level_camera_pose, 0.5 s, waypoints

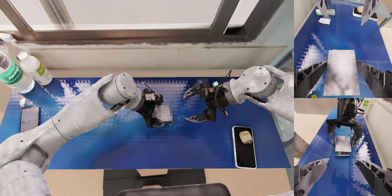R 155 693 238, -71 70 -5, -7 0 100, 78. L 54 751 232, 58 82 -5, 8 -11 -99, 75. Camera 794, 0 93 37, 100 0 0
R539673309429570495493500600078 L514688308558582495508489401075

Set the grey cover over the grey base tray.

R539673309429570495493500600079 L514692308558581495508488401060
